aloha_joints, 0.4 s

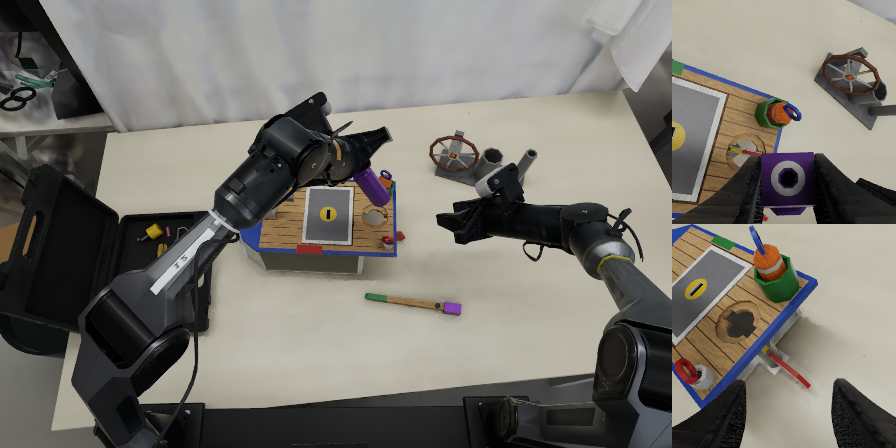R joints -19 92 -49 66 53 -87, 351 -226 187, 45 64 -62, 59 -74 -33, 45. L joints -41 112 -117 3 63 -60, 388 -44 305, 45 -36 -82, 19 -85 48, 26. Camera 0 -11 866, 45 0 -90, -3 -100 -1
[-0.719, 1.961, -2.033, 0.047, 1.095, -1.053, 0.26, -0.334, 1.602, -0.861, 1.150, 0.928, -1.515, 0.45]

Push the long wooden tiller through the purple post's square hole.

[-0.963, 2.146, -2.091, 0.590, 1.141, -1.081, 0.00, -0.372, 1.617, -0.827, 1.181, 0.897, -1.759, 0.45]
